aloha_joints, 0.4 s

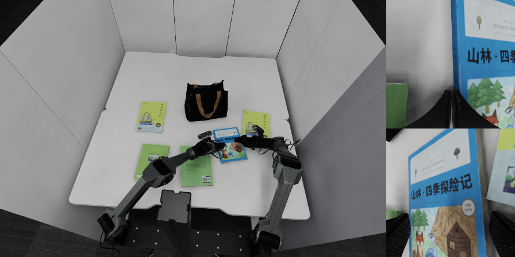R joints -13 138 -91 66 56 -57, 501 -256 39, 34 71 -62, 12 -69 -72, 76. L joints -44 150 -122 13 31 -69, 465 -118 14, 47 -34 -82, 16 -88 45, 0. Camera -127 -21 1084, 56 3 -83, 8 -100 1
[-0.764, 2.615, -2.122, 0.228, 0.536, -1.203, 0.00, -0.231, 2.407, -1.589, 1.155, 0.982, -0.988, 0.76]

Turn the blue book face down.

[-0.788, 2.641, -2.129, 0.215, 0.486, -1.203, 0.00, -0.164, 2.351, -1.637, 1.022, 1.084, -0.814, 0.39]
